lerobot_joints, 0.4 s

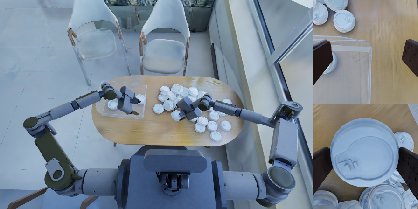R joints -24 60 -93 -95 -54 100, 456 -86 111, -1 49 -87, 66 66 36, 75. L joints 12 44 -103 -97 60 41, 465 187 201, 0 -47 -88, -100 4 -3, 84. Camera -18 35 1268, 43 2 -90, 3 -100 -1
{"right_j1.pos": -23.5, "right_j2.pos": 59.8, "right_j3.pos": -93.3, "right_j4.pos": -95.2, "right_j5.pos": -53.6, "right_j6.pos": 99.6, "right_grip.pos": 90, "left_j1.pos": 11.5, "left_j2.pos": 44.4, "left_j3.pos": -102.5, "left_j4.pos": -97.3, "left_j5.pos": 60.4, "left_j6.pos": 40.8, "left_grip.pos": 100}

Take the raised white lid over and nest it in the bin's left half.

{"right_j1.pos": -24.2, "right_j2.pos": 54.4, "right_j3.pos": -94.3, "right_j4.pos": -82.1, "right_j5.pos": -43.2, "right_j6.pos": 80.6, "right_grip.pos": 42, "left_j1.pos": 13.8, "left_j2.pos": 42.9, "left_j3.pos": -101.9, "left_j4.pos": -103.7, "left_j5.pos": 53.1, "left_j6.pos": 46.6, "left_grip.pos": 100}
